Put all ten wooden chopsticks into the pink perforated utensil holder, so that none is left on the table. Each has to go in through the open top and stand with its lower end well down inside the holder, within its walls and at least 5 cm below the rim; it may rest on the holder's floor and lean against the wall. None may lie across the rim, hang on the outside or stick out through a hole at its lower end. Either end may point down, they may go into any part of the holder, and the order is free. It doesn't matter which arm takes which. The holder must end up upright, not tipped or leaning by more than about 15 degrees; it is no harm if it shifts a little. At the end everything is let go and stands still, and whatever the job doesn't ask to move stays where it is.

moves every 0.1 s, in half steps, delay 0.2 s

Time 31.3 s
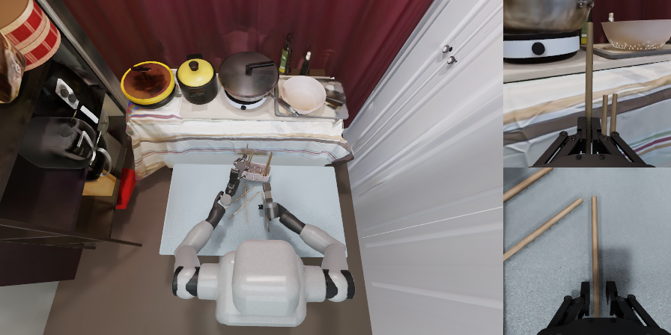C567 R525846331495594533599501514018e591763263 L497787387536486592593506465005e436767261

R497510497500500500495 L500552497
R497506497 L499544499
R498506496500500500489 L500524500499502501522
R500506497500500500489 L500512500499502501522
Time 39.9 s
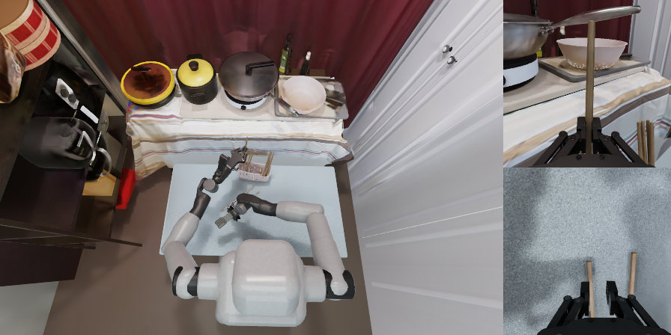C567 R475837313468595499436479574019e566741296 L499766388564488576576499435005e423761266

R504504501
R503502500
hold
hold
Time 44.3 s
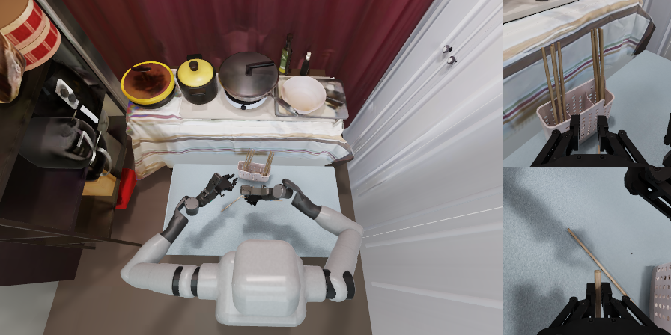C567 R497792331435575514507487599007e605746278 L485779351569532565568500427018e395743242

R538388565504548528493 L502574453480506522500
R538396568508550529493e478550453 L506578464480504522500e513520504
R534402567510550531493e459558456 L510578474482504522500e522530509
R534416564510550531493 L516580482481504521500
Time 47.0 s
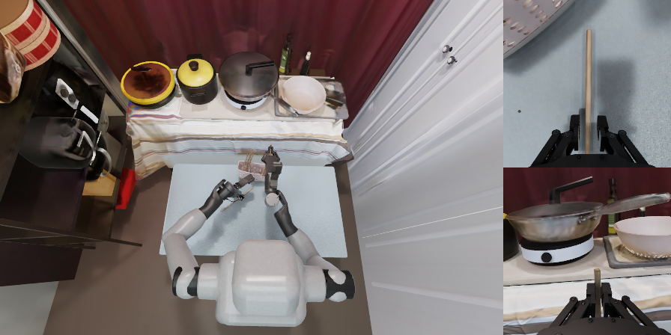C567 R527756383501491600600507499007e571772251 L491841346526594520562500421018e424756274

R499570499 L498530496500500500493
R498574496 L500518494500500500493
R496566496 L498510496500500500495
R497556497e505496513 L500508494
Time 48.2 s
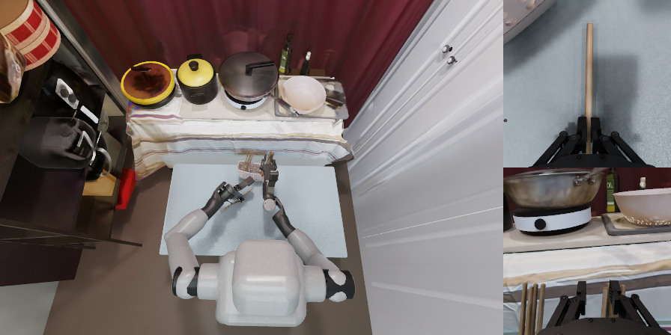C567 R526777382502492600600506499025e575771252 L491848345526595520562500421005e424757273

R508478415487482499500 L471394457526496478496
R506484408487478499500 L475380468529496475496
R511496412489480498492 L470370491527496476496
R510502419489482498492 L468374503523494478496
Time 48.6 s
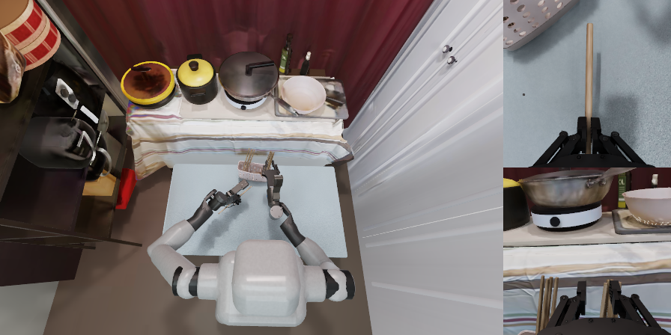C567 R527771369491499600599505509025e586771242 L487828340537586536564504423005e410754260

R510510427489482498495 L467372521525492479496
R512514434490482496500 L469376528523492481496
R513520441488482495500 L470378541525492482496
R512524446488482495500 L472380551525490482496e485482475
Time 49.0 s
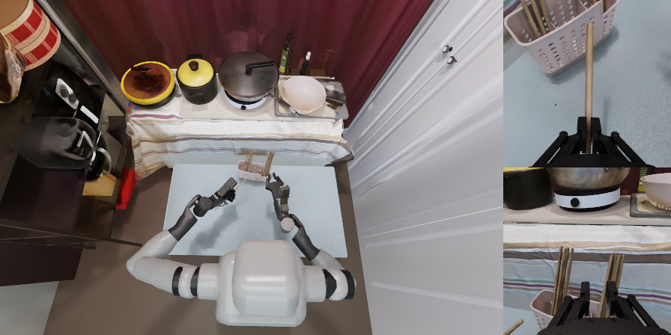C567 R529772353477508597597504523018e600765230 L481802342549570552568507427005e397745248

R515530454488480495500 L478386565525490479496e499502486
R517538458487480493500 L487390573527490476496
R520548469487480491500 L499406589531488472496
R520556475487478491500 L511418603534488469496
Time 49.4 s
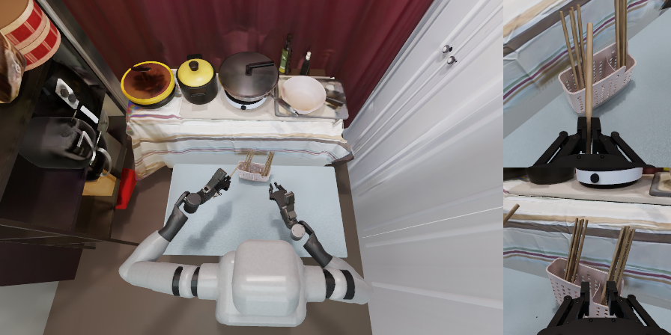C567 R531778342463517591593504537018e612757225 L477777354554552567574509433005e395743245

R528568490488476489500 L537452610537488466496
R528576502487476488500 L561482608541488464496
R530568512488480489500e508494518 L578518583534492466496
R526558513491482492500e501502517 L585534565530492471496
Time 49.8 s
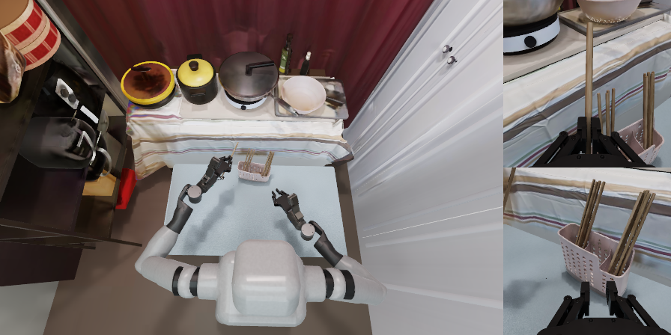C567 R534791337449529581585502553018e620750226 L482762376556517581581509443005e406753251

R520542511495490493500 L569534537520494478496e599546529
R516526506497494494500 L553526516511496485496e573528516
R504512498 L523510508504498493496
R504504501 L507504504
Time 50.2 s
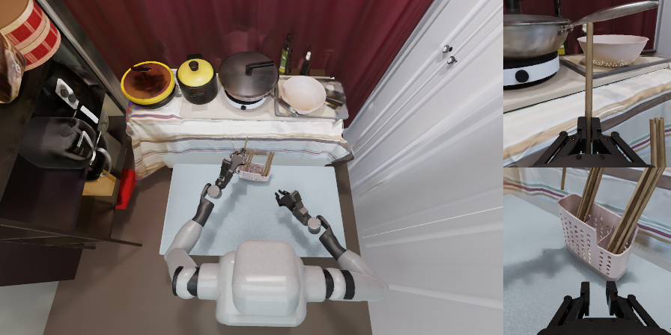C567 R539801339442536573579501562018e621749229 L497767386552490585585504448005e426765258

hold
hold
hold
hold
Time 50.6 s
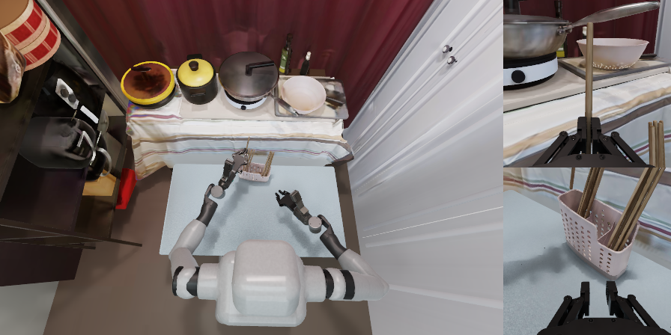C567 R539802339442537572578501563018e621749230 L498768387551488585586503448005e430766259

L499518499
L498540496
L498564496
L500574494500500500496
L497578494
L498576496
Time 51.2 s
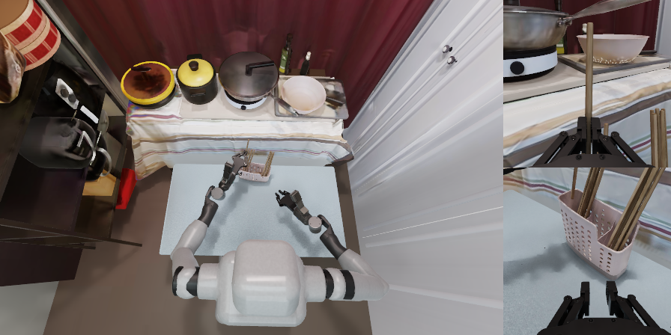C567 R539802339442537572578501563018e621749230 L498776387551487585586503448005e432767259

L497574497
L498574496
L497566497
L499556499
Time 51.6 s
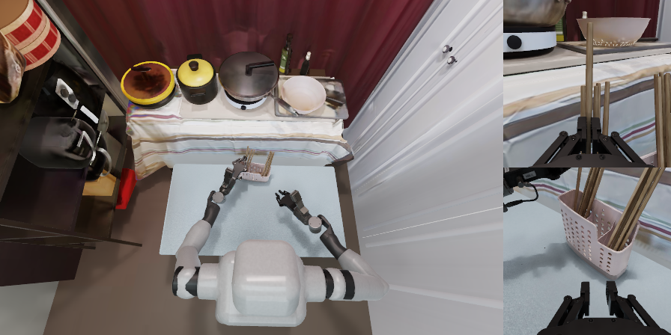C567 R539802339442537572578501563018e621749230 L497791386551486585586503449005e437768261

L500532500497498500522
L500514500497500500522
L500504500500500500516
hold
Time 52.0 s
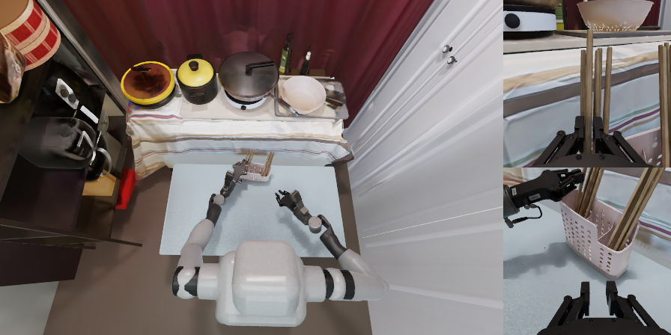C567 R539802339442537572578501563018e621749230 L497799385551487585586502449016e441768264

L498476496
L495452493
L494412486
L491386483
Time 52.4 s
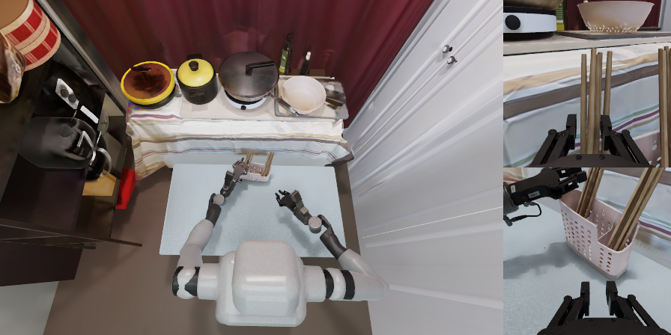C567 R539802339442537572578501563018e621749230 L497797385551488585586502449025e439768262

L483380460497500503500
L475394436490498505500e433492419
L470438396479494511493e432486394
L465474370472490515493
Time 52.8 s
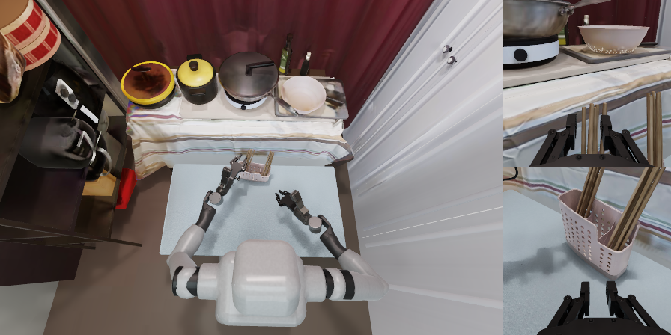C567 R539802339442537572578501563018e621749230 L494776380551492586586502449025e426766251

L469524365464490518495
L474554375458490519500
L484588423461492516500
L492608471465492514500
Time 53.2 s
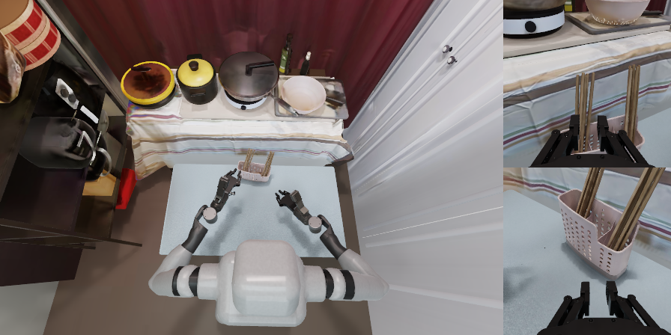C567 R539802339442537572578501563018e621749230 L487775356543518588590501456019e414762232

L496594496474492511500
L500562503483496506500e527518506
L500530503492498503500e517512502
L497508503
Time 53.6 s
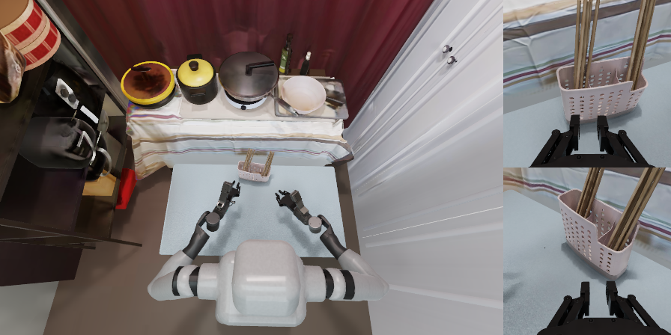C567 R539802339442537572578501563018e621749230 L486794349536541584592500460019e415762228

L496500502
hold
hold
hold
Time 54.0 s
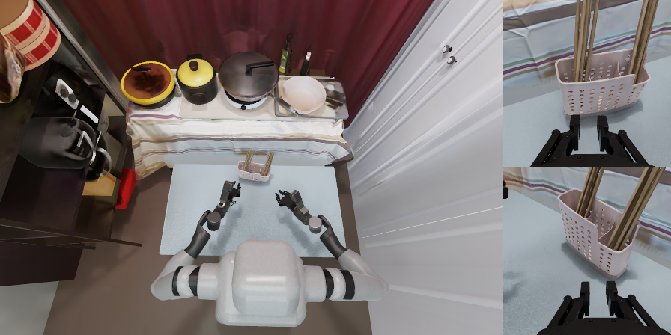C567 R539802339442537572578501563018e621749230 L486796349535543583592500461019e417763228

hold
hold
hold
hold
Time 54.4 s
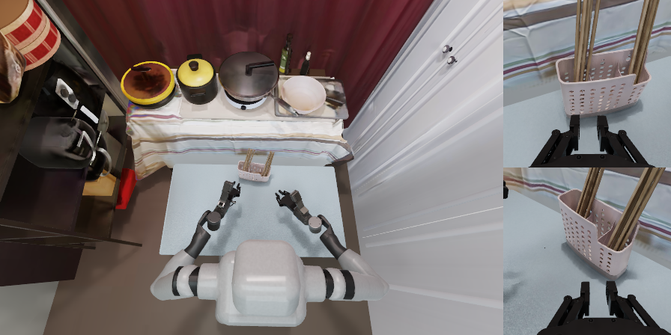C567 R539802339442537572578501563018e621749230 L486796349535543583592500461019e417763228

hold
hold
hold
hold
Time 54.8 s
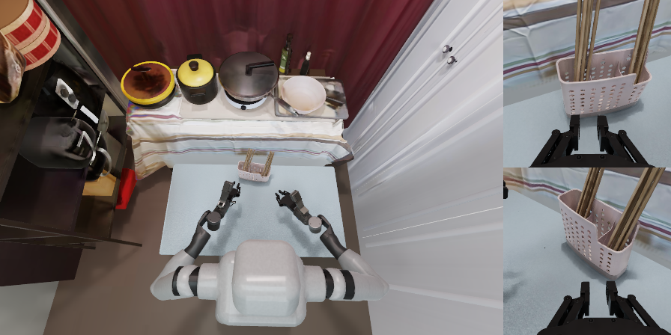C567 R539802339442537572578501563018e621749230 L485796349535543583592500461019e416763228

hold
hold
hold
hold
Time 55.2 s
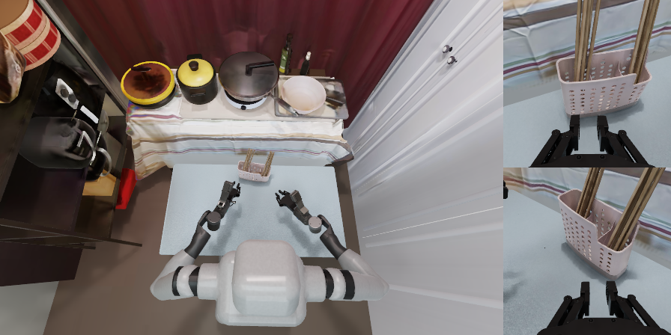C567 R539802339442537572578501563018e621749230 L485796349535543583592500461019e416763228

done
